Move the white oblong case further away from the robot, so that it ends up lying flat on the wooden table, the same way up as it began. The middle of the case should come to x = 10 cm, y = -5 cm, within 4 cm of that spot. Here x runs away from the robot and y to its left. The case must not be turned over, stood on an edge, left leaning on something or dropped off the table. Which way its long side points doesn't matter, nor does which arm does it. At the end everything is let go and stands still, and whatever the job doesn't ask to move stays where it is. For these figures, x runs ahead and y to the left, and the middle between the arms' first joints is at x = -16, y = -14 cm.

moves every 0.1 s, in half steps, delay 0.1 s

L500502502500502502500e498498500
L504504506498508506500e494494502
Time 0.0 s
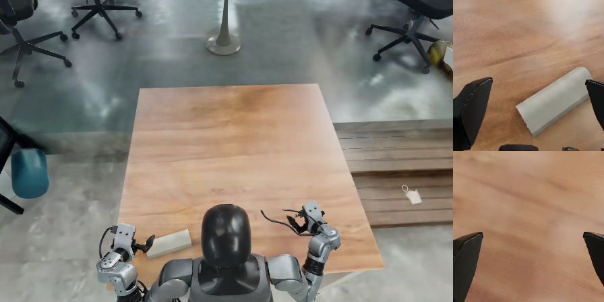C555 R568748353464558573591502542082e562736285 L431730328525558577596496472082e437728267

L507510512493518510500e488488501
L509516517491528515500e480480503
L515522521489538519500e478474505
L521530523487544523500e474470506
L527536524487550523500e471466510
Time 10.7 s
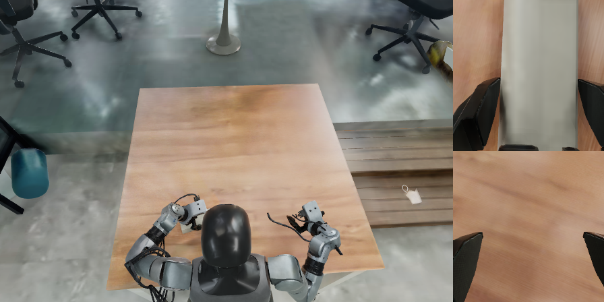C555 R568748353464558573591503542082e562736285 L477769353555582516530498405067e433725306

L500500502500500500516
L500500500500500500516
L500500500500500500513
hold
hold
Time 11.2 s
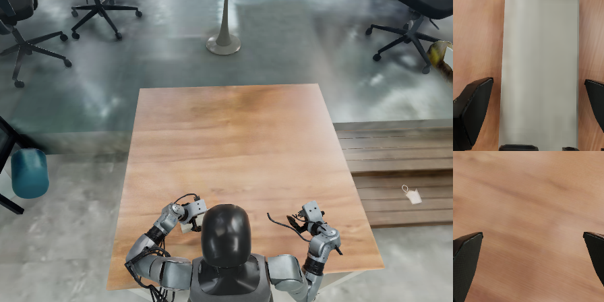C555 R568748353464558573591503542082e562736285 L477769353555582516530498405081e433724306

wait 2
L500464500
L500430500
L502402500
L504398498
L504434496
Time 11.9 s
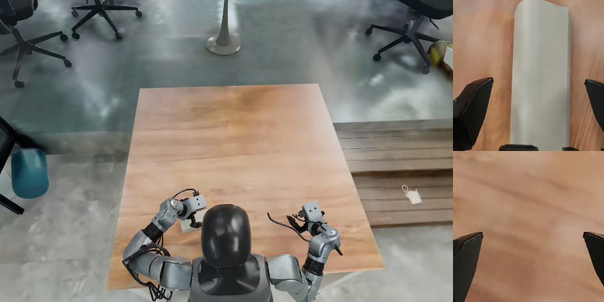C555 R568748353464558573591503542082e562736285 L477758354553583517530501405081e431721308

L502470496
L500494496
L500496500
L500496500
hold
hold
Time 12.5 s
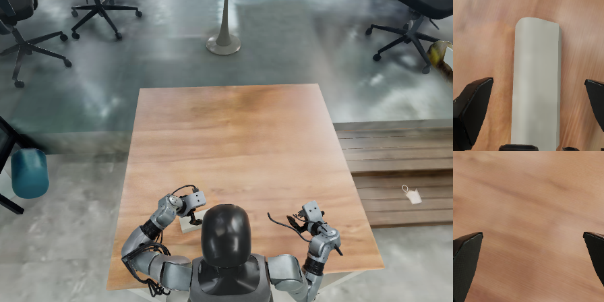C555 R568748353464558573591503542082e562736285 L477752354554583517531500405081e430718310

hold
hold
hold
hold
hold
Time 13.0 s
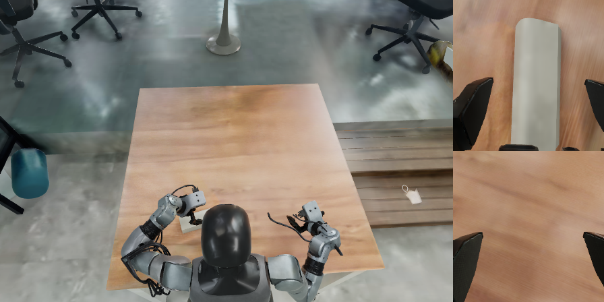C555 R568748353464558573591503542082e562736285 L477752354554582517531499405081e430718309

hold
hold
hold
hold
hold
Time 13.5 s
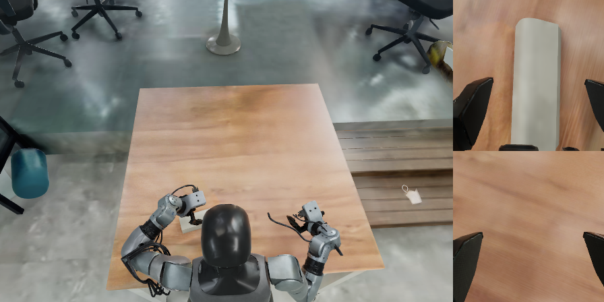C555 R568748353464558573591503542082e562736285 L477752354554582517531499405081e430718309

hold
hold
hold
hold
hold
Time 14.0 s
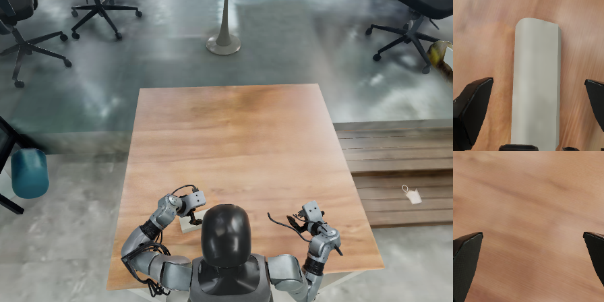C555 R568748353464558573591503542082e562736285 L477752354554582517531499405081e430718309

done
